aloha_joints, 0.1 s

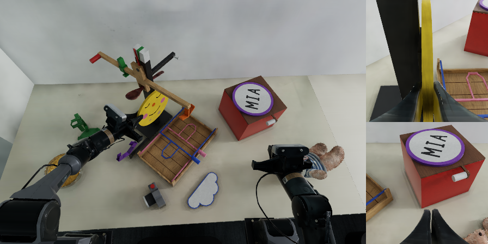R joints 0 32 -32 0 36 0, 220 -303 277, 84 -5 -54, -6 -100 1, 0. L joints -7 89 -44 66 -39 -45, 401 128 218, 68 -65 -35, -69 -72 0, 9. Camera -3 4 895, 48 -5 -88, -7 -100 2
[-0.114, 1.559, -0.776, 1.152, -0.679, -0.788, 0.09, 0.003, 0.563, -0.561, 0.007, 0.629, 0.000, 0.00]

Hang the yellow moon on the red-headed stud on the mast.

[-0.117, 1.583, -0.754, 1.095, -0.695, -0.728, 0.00, 0.003, 0.563, -0.561, 0.007, 0.629, 0.000, 0.00]
